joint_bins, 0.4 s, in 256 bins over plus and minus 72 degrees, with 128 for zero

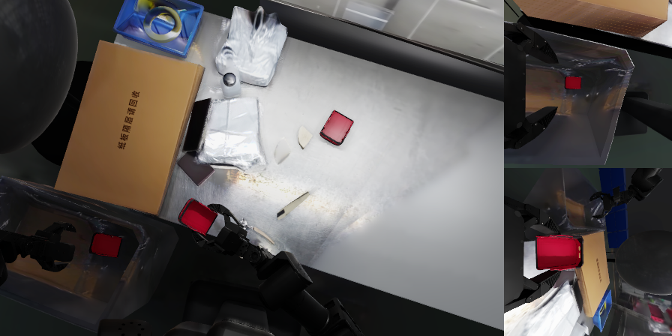R joints -12 -11 48 -132 -3 65 24, 326 174 130, 31 82 -47, 94 -35 0, 76. L joints -31 108 -82 -88 12 -32 -39, 163 563 13, -1 -26 -96, -100 0 1, 94. Camera 315 15 1502, 13 3 -99, 19 -98 -1

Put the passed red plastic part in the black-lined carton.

128 128 128 128 128 128 128 148 125 141 144 102 138 139 110 255
